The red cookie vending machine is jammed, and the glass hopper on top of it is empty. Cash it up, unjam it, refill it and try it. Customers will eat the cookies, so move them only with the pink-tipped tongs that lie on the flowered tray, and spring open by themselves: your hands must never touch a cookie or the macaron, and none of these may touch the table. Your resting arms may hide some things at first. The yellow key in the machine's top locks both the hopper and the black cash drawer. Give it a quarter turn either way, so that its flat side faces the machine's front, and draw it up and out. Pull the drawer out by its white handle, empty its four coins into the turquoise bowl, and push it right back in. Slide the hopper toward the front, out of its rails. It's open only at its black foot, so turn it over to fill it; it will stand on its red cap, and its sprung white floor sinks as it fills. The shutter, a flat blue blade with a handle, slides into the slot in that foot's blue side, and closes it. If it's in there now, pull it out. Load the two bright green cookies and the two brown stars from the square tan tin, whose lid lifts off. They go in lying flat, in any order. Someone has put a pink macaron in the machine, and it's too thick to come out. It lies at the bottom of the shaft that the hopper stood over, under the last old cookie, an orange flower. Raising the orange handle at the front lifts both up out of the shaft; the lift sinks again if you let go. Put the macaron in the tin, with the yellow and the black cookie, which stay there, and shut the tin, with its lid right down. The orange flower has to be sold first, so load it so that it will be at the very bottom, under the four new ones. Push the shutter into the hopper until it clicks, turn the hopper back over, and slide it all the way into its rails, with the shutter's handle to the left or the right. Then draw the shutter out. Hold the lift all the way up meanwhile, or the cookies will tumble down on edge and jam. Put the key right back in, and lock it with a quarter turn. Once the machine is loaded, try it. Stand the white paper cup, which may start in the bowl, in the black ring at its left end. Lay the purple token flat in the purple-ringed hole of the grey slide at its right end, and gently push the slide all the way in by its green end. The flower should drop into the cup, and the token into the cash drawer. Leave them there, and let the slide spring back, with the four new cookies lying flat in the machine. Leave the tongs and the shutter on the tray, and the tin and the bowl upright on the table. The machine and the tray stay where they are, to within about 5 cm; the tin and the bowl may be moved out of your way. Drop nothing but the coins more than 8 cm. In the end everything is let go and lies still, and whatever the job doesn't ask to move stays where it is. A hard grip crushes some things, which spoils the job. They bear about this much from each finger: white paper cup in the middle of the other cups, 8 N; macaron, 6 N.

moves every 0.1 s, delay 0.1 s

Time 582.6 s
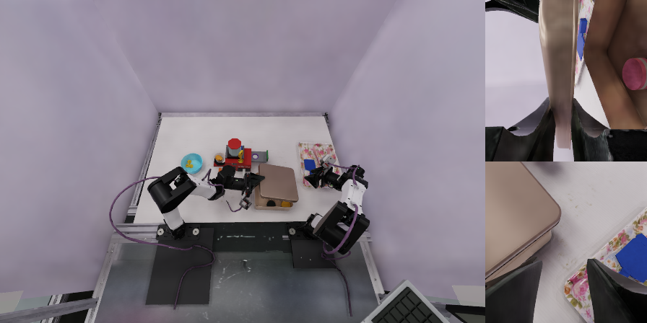C559 R581704356435536566572502570043 L525708344598518494481597488016

L501513501501499499490
L500510500
L499510500
L497508497
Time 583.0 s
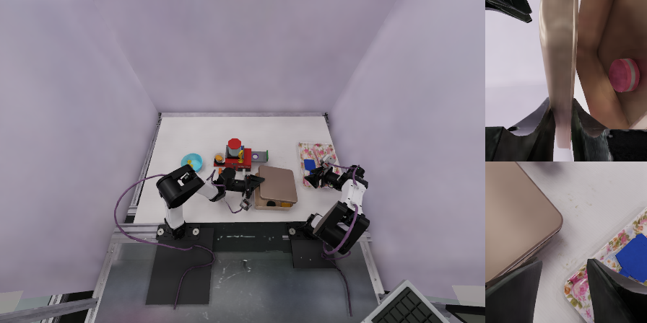C559 R581704356435536566572502570043 L526711345598517494482598489016

L494508495
L492504493
L492502493
L492500492
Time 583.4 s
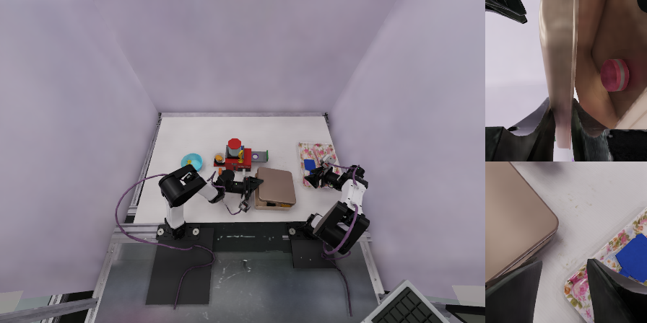C559 R581704356435536566572502570043 L524714343598518494481598488016

L492497492
L492497492
L492496492501499499490
L493498494502499498490
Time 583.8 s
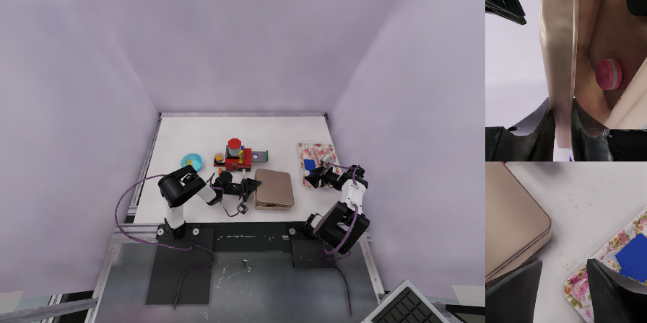C559 R581704356435536566572502570043 L522714341598517494482598490016

L495499496503500497490
L496500498504500497490
L498502498504500497490
L497506497504500498490
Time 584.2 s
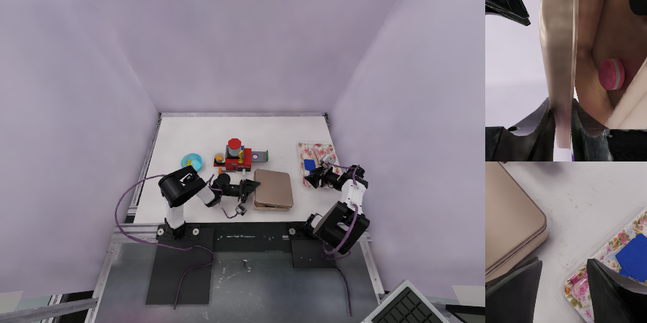C559 R581704356435536566572502570042 L521714340599515494485599492016

L496506497504501497490
L496506498505501497490
L496508498504501498490
L496508498503500498490
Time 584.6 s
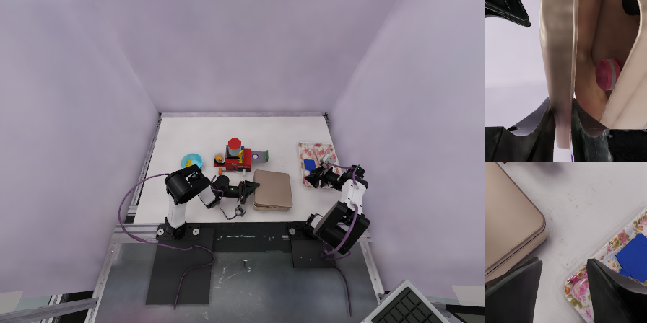C559 R581704356435536566572502570042 L520717340599513494487599496016

L496506498503500499490
L496506498
L497504499
L498503499
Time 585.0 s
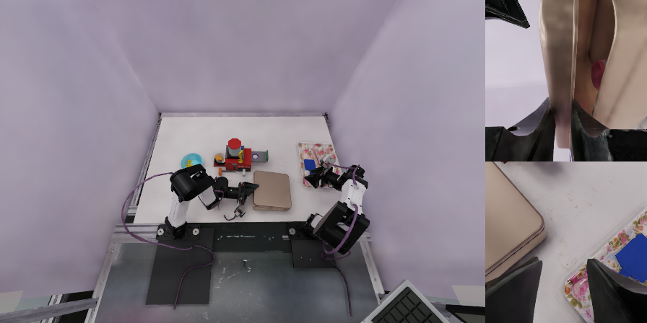C559 R581704356435536566572502570042 L519718339599512494488599498016

L498503499
L498503499
L498503499
L498503499
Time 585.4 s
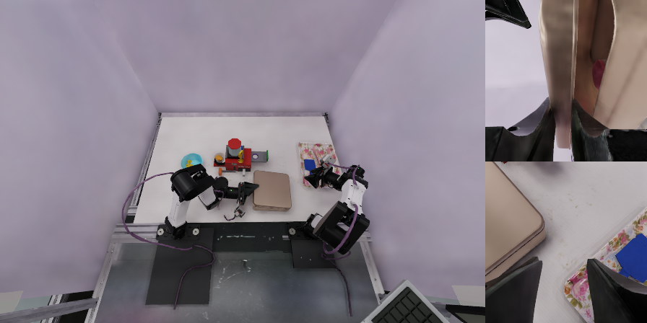C559 R581704356435536566572502570042 L519718339599511494488599499016

L498504499
L499503500
L499503500
L499502500
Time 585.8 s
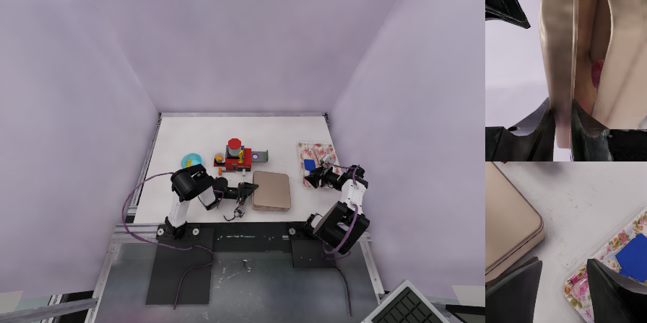C559 R581704356435536566572502570042 L519718339599512494488599499016

hold
hold
hold
L500501500499500500506
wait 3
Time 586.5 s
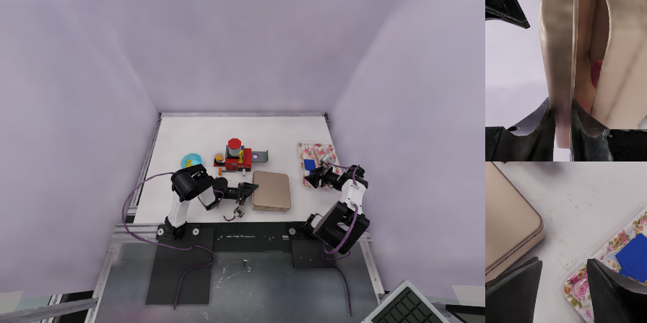C559 R581704356435536566572502570042 L519719339599512494488599499016

hold
L500501500499500500514
L500501501499500500507
L500501500499500500505
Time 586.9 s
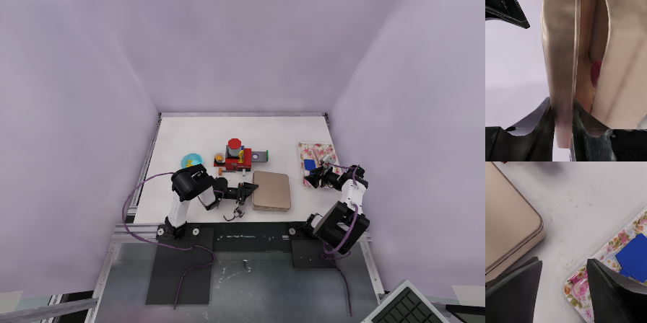C559 R581704356435536566572502570042 L519719339599512494488599499027

hold
hold
hold
L501498500
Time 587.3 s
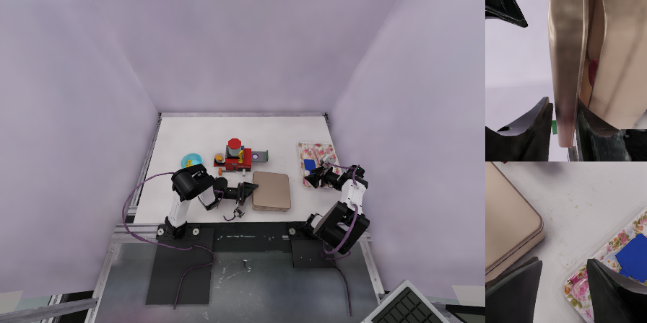C559 R581704356435536566572502570042 L519719339599512494488599498024

L501498500500500500511
L501498500501500500511
L501498500501500500508
L500502500
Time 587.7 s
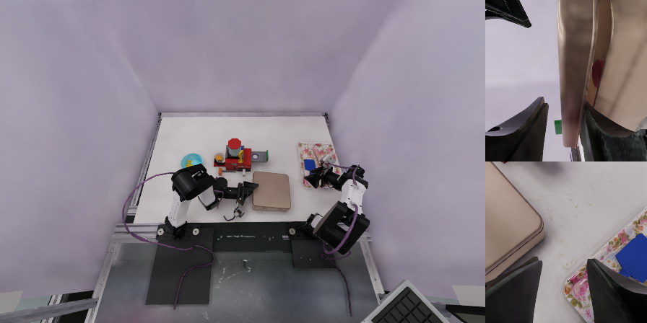C559 R581704356435536566572502570042 L519718339599511494489599499034

L500503500
L500502500
L496501499
L493500499500501501500
L488499499
L484498499
